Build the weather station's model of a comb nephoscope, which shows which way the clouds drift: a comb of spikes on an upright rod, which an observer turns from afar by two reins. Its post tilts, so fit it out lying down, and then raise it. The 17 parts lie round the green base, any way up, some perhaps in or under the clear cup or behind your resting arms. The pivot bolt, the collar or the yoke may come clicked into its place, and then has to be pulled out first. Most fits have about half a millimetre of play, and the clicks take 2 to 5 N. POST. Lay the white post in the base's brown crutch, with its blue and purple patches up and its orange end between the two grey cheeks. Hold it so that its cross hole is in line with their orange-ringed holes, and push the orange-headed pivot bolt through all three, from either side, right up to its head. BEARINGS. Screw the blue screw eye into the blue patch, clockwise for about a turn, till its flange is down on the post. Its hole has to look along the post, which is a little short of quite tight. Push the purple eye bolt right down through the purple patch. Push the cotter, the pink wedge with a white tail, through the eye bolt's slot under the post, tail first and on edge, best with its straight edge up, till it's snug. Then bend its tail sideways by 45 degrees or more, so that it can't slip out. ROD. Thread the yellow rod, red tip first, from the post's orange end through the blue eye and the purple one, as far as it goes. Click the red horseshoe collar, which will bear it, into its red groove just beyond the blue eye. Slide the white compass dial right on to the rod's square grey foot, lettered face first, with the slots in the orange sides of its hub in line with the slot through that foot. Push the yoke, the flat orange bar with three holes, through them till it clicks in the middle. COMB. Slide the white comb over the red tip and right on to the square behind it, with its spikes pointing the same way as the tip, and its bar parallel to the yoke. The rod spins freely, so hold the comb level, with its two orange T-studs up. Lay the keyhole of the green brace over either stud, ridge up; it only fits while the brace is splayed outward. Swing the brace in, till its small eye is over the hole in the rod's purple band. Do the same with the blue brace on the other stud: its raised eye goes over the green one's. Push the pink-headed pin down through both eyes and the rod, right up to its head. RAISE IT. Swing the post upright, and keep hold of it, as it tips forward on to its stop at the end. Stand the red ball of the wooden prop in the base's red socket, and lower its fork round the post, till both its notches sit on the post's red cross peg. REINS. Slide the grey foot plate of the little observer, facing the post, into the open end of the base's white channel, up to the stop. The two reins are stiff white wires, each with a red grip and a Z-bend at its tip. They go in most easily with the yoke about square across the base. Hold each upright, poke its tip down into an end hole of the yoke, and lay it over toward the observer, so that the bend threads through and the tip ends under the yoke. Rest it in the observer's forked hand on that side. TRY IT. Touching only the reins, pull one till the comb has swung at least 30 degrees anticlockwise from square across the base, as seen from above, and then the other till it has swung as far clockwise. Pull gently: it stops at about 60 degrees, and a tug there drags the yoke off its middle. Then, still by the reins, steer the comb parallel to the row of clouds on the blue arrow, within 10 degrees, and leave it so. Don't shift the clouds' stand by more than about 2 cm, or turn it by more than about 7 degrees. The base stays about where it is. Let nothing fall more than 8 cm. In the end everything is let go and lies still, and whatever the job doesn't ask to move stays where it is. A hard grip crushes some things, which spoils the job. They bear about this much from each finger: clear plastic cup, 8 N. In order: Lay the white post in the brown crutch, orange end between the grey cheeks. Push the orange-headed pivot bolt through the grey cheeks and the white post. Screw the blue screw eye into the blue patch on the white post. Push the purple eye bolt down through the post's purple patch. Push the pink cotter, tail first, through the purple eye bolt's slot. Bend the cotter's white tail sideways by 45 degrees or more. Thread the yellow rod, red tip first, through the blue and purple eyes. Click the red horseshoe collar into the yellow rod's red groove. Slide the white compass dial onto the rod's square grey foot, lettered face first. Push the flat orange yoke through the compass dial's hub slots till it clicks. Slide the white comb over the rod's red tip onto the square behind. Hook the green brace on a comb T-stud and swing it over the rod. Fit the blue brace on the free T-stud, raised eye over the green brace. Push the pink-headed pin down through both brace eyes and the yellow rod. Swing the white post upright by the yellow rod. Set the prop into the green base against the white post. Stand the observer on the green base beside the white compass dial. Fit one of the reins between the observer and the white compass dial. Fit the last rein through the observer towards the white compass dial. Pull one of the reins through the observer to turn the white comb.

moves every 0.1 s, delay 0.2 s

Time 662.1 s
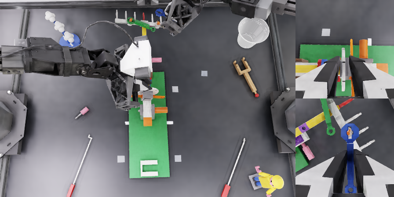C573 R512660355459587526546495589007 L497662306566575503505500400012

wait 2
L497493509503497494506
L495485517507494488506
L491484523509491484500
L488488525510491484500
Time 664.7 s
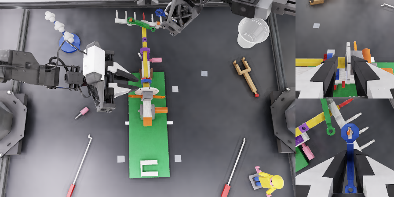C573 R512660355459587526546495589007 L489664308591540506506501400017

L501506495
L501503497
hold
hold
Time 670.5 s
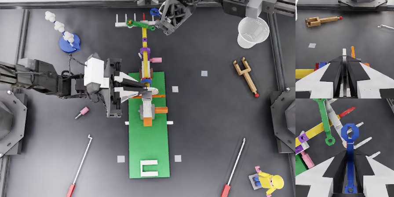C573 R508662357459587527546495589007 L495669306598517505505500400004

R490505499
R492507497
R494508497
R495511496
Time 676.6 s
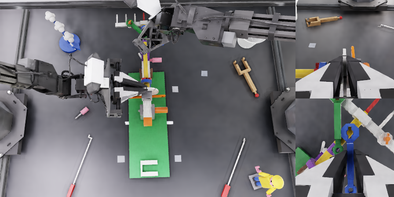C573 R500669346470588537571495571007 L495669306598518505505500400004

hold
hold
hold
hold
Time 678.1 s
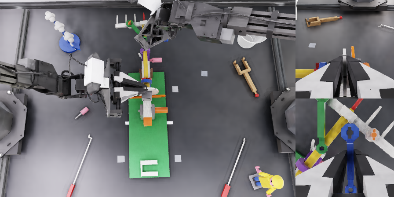C573 R503668349477590538574490567007 L495669306598518505505500400004

R513494508500504500493
R513495508501504500493
R513497507501504501493
R512497506500504501493
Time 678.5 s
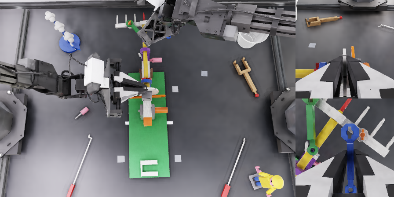C573 R505667351479589539576490564007 L495669306598518505505500400004

R509496506
R508496505
R507496503
R506496503
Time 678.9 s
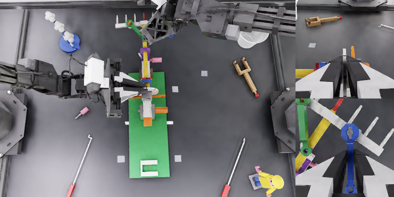C573 R507667352479589540578490562007 L495669306598518505505500400004

R506496503
R505497502
R503498501
hold
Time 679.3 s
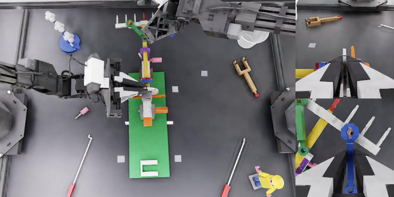C573 R508666352479589540579491561007 L495669306598518505505500400004

hold
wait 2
R499500500502499500493
R499499500
R499499499
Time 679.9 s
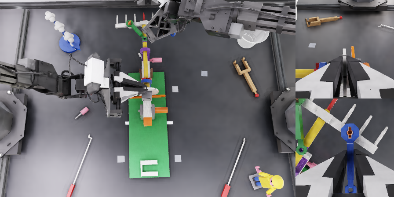C573 R509666353479589541579491561007 L495669306598518505505500400004

hold
hold
hold
hold
hold
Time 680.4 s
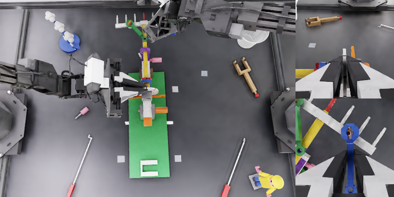C573 R509666353479589542579490561007 L495669306598518505505500400004

R499500498
R499500498
R499500498
hold
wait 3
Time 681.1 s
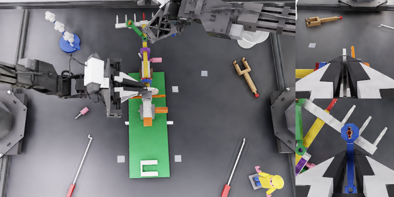C573 R509666353479588542579490561007 L495669306598518505505500400004

R501503501501500504493
R502508501501500508493
R502508502500500507493
R503506503500501503493
R504505505 L500499500500500499497
R505504505 L499500501500500498497
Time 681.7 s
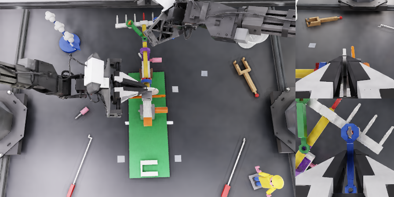C573 R508668351473587542578495562007 L495669306598518505505500400004

R504504504
R502503503 L499502500500500498497
R501502504 L500502500500500497497
R500503505
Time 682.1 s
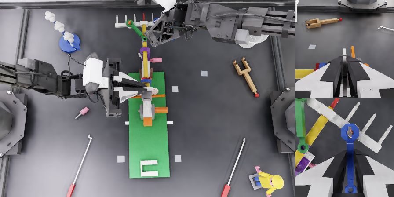C573 R509669351472586542579495561007 L495669306599516505505500400004

R501504506 L499502500500500498497
R502504507 L499502500500500498497
R503505506 L499501500500500497497
R504505505 L499502500
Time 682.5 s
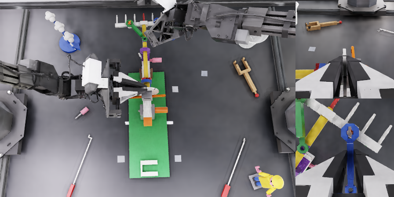C573 R508669351472586542579495561007 L495669306599513505505500400004

R504505504
R503506502
R501505503
R501505503
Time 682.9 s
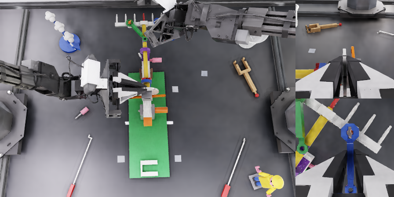C573 R509669352472586542579495561007 L495669306599511505505500400004

R501505504
R502506505
R502506505
R503507505
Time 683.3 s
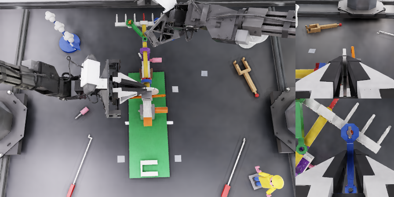C573 R509669352472586543579495561007 L495669306599510505505500400004

R503506504
R503507504
R503507504
R503507504
R503507503
R503507503
R503506503
R503505503
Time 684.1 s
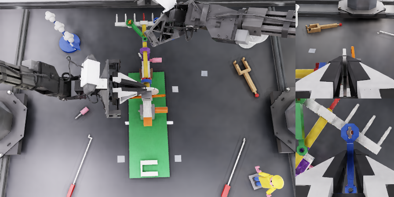C573 R508669352472586543579496561007 L495669306599510505505500400004

R503505502
R503505502
R503504502
R503505501
R503505502
R503505502
R503505502
R503504502
R503504502
R503505502
R503504502
R502503502
R503504502
R503501503498500501493
R503498503497500503493
R503497503497500502493
R503498502
R503499501
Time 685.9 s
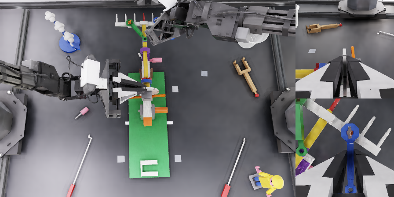C573 R508669352470586541579498562007 L495669306599510505505500400004

R502498501
R502498502
R502497502
R503499501
R502499501
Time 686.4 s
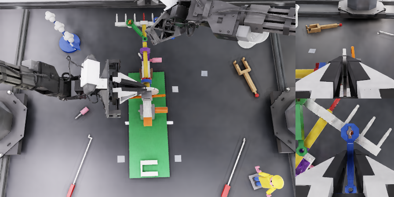C573 R508669353469586540578499562007 L495669306599510505505500400004

R499497500
R497496498
R497496498
R497497498
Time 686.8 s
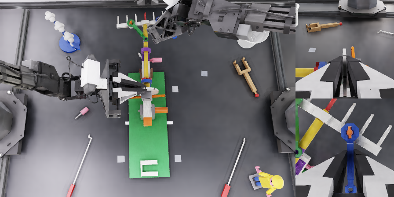C573 R510670353471587540579499561007 L495669306599511505505500400004

R497497498
R498498498
R498497499
R499498499
R498497499
R499497500
R500500500500499500493
R501503501500499498493
R501504501499498497493
R502504501499498497493
R500504501
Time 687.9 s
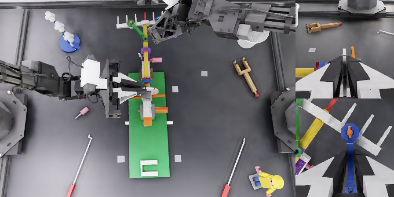C573 R510670353471587540578498562007 L495669306599511505505500400004

R500504501
R500504501
R500503502
R500504502
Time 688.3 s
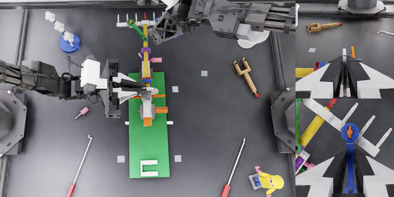C573 R510670353471588539577497564007 L495669306599511505505500400004

R499503501
R500504501
R500502501
hold
hold
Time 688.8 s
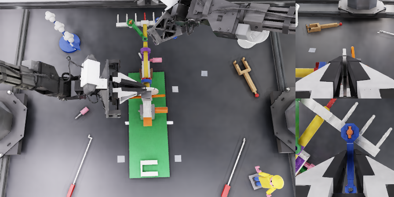C573 R510670353472588538577497564007 L495669306599511505505500400004

hold
hold
R499500499500503500493
R498500497501506500493
R497500496501508500493
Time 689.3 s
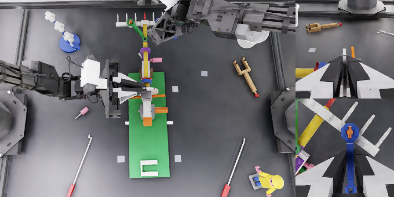C573 R510671353472588538577497563007 L495669306599511505505500400004

R497501495501509500493
R498501495500510500493
R497500496500510499493
R497500496500511499493
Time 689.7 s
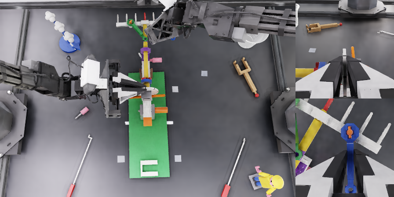C573 R509671353476588542584497554007 L495669306599511505505500400004

R497501496500512499493
R497501496500512499493
R497500497501513499493
R497500496500513499493
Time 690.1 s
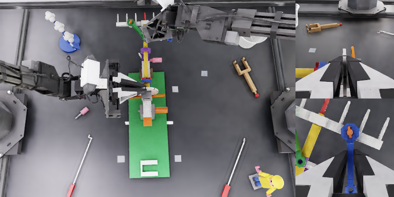C573 R508671352483588545591497541007 L495669306599511505505500400004

R496500496500514499493
R496500497499514499493
R496500496499514498493
R497499497499514499493
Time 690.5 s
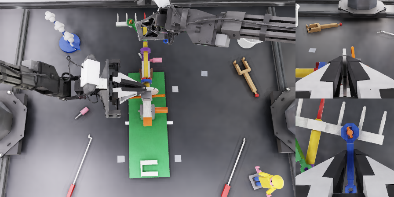C573 R507671352491588547597497524007 L495669306599511505505500400004

R497499497498515499493
R497499498498515499493
R497499497498515499493
R496499498499515499493 L500501500500500501497
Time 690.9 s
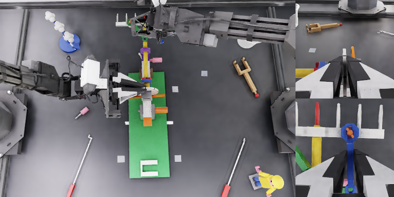C573 R505671352500589546600497506007 L495669306599511505505500400004

R497499498499515499493
R497500498499515499493 L500500500500500502497
R498499499500515500493
R498500498500514499493
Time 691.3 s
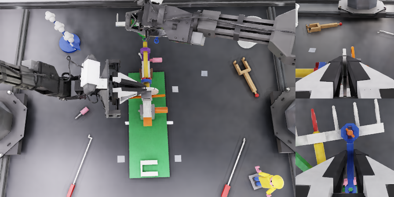C573 R503671352509590543599497487007 L495669306599511505505500400004

R497499499500513499493 L500500500499500501497
R498499499500513499493
R498499499500513500493 L501500500500500502497
R499499499500512500493
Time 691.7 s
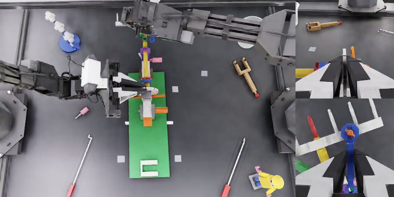C573 R502671353516590541595496470007 L495669306599512505505499400004

R499499499500512499493
R498499499500511499493
R499499499500511499493 L500499500500500501497
R499499499500510500493
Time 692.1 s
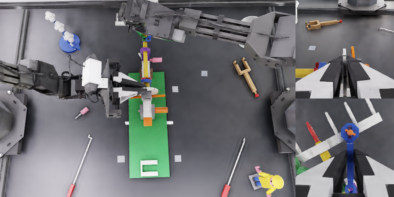C573 R500671353522590538590497456007 L495669306599514505505500400004

R499499499500510500493
R499499498502507498493
R500500497504504497493
R500500497503502497493
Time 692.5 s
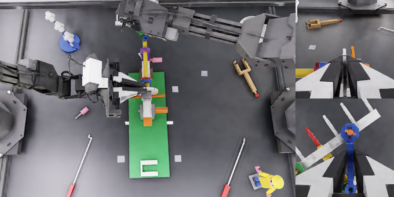C573 R500671354526590536584497446007 L495669306599515505505500400004

R501498498502501498493
R501499498
R501498497
R501499497
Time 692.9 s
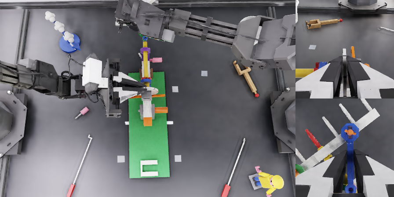C573 R500671354529588537583496444007 L495669306599515505505500400004

R501499498
R500500498
R500499498
hold
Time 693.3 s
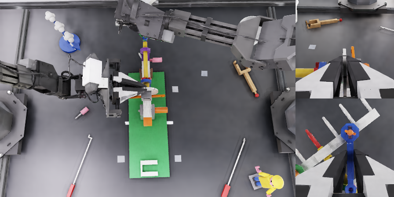C573 R500671354530588537582496443007 L495669306599515505505500400004

hold
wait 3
R500500500500500500514
hold
R500500500500500500496
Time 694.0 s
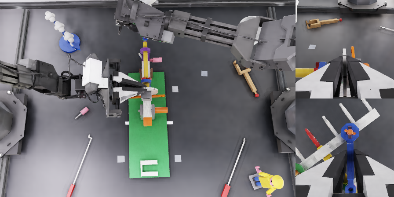C573 R500671354530588537582496443008 L495669306599515505505500400004

R500500500500500500490
hold
hold
hold
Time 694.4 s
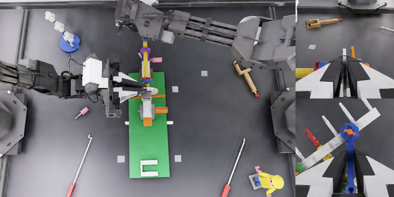C573 R500671354530588537582496443007 L495669306599515505505500400004

hold
R500500500500500500507
R500500500500500500507
hold
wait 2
